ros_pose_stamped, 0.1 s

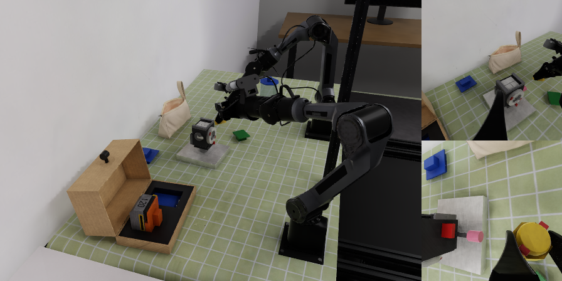R 366 -161 70, 49 32 -81, -9 -91 -41, 40. L 271 90 264, 77 -60 -24, -61 -79 2, 60. Camera 0 1059 745, 27 -81 -52, -95 -32 0
right_pose: {position: {x: 0.3663, y: -0.1613, z: 0.0698}, orientation: {x: -0.947, y: 0.098, z: -0.239, w: 0.192}}
right_gripper: {position: 0.0398}
left_pose: {position: {x: 0.2713, y: 0.0905, z: 0.2641}, orientation: {x: 0.746, y: -0.250, z: 0.581, w: 0.206}}
left_gripper: {position: 0.0602}

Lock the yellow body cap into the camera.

right_pose: {position: {x: 0.3302, y: -0.1390, z: 0.0845}, orientation: {x: -0.939, y: 0.138, z: -0.178, w: 0.259}}
right_gripper: {position: 0.0000}
left_pose: {position: {x: 0.2547, y: 0.0582, z: 0.2588}, orientation: {x: 0.728, y: -0.222, z: 0.588, w: 0.272}}
left_gripper: {position: 0.0593}
